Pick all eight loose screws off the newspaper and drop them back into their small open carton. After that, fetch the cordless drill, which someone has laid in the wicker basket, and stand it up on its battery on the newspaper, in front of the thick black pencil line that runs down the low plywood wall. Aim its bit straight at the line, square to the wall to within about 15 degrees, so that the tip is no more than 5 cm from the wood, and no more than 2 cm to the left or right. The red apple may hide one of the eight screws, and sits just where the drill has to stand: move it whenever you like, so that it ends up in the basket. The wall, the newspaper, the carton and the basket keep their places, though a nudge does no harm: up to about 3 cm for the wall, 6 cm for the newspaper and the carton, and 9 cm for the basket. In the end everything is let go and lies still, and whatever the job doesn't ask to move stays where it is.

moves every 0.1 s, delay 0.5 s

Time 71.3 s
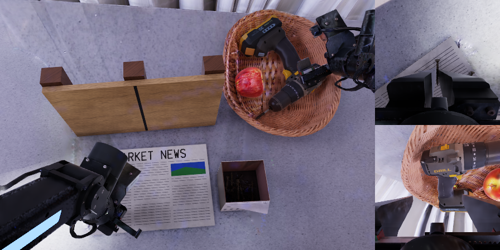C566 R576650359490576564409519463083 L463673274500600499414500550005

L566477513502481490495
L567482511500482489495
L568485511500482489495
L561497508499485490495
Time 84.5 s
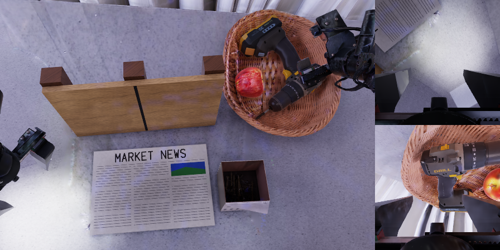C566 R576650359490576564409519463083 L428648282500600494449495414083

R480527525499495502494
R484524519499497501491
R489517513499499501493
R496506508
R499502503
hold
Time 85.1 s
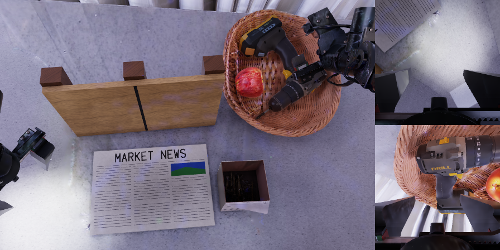C566 R573655365488576563410519460074 L428648282500600493449495414083

R500502500
R500502500
hold
hold
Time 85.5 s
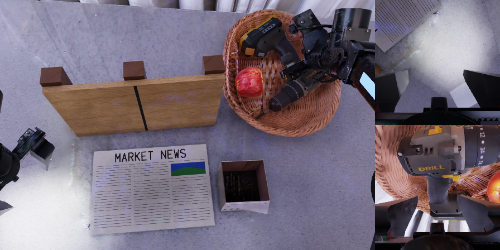C566 R569660369485577563411518458066 L428648282500600493449495414083

hold
hold
R499506503
R498512507
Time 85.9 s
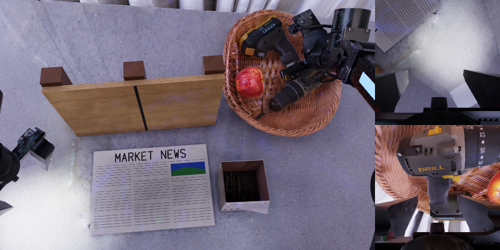C566 R569660369486577562411517458066 L428648282500600493449495414083

R496522515
R495528521
R496525519
R497519515
R499509510
R499506506
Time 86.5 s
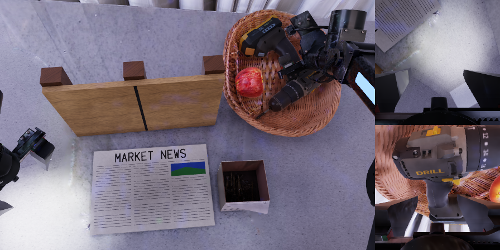C566 R568664371486577562411517458066 L428648282500600493449495414083

R500503503500499500460
R500502501500499500460
R504500501501500498460
R502501499501498499460
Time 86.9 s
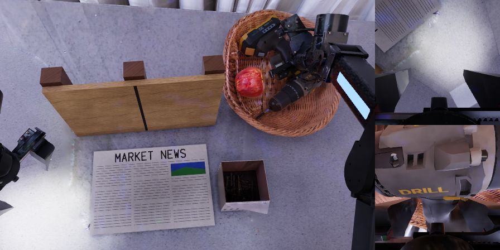C566 R566673378486577562411517458066 L428648282500600493449495414083

R502501499500498499460
R502501499500498498460
R501501499500498499460
R502501499
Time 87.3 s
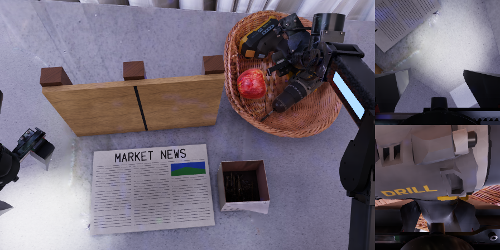C566 R566674380486577562410516460044 L428648282500600493449495414083

hold
hold
hold
hold
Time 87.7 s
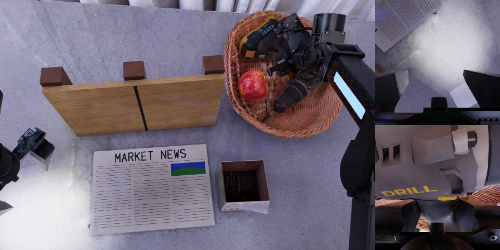C566 R566674380485577563410516459044 L428648282500600493449495414083

R502498496
R502496492501500499490
R503486489503501499490
R503477488505502499490
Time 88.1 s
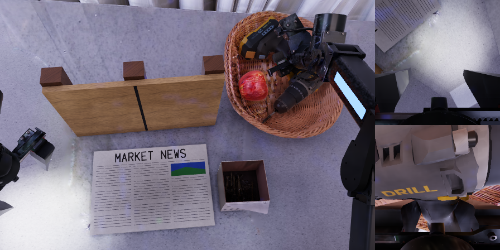C566 R566674379485577562411516458044 L428648282500600493449494414083

R503469488506502499490
R502462489508502500490
R501463491509502501490
R499465495510502502490
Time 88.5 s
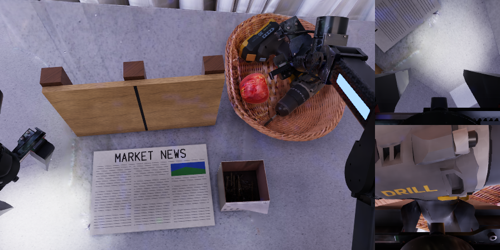C566 R566674377484577562411517457044 L428648282500600493449494414083

R498459505509499505490
R497454512507497507490
R495446509502497514490
R493437506499498519490
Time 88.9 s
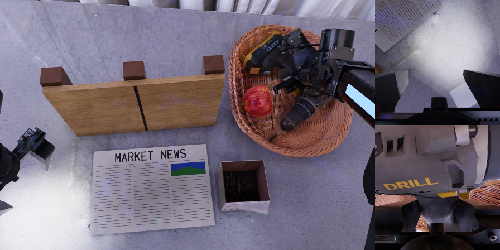C566 R568673366487579560412518456044 L428648282500600493449494414083

R489434504498503524490
R484437500496507526490
R479443493492510526490
R476445490491511526490
